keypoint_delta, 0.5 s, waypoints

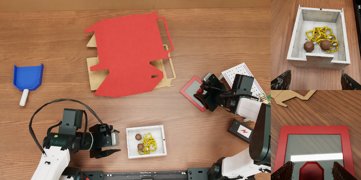R 265 890 305, -51 71 48, 70 2 71, 43. L -67 820 99, 79 60 7, 11 -3 -99, 60. Camera 910, 0 94 33, 100 0 0

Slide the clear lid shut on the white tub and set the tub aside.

R500500500497500497503500503 L501498501504496494506493504
